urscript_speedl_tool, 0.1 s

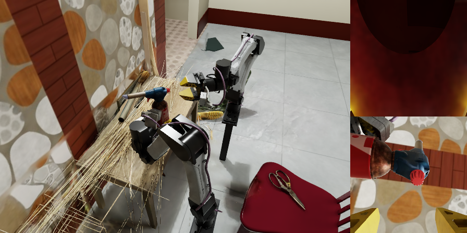R 30 591 818, -96 -3 -27, 8 -98 -17, 51. L -55 729 782, 48 2 88, 88 -6 -48, 65. Camera 1324, 0 67 74, 100 0 0

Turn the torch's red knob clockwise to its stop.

speedl(in_tool([0.000, -0.003, -0.001, 0.01, -0.02, -0.04]), a=5) # right
rq_move(114) # right
speedl(in_tool([0.008, 0.002, -0.001, 0.00, 0.05, -0.02]), a=5) # left
rq_move(189) # left
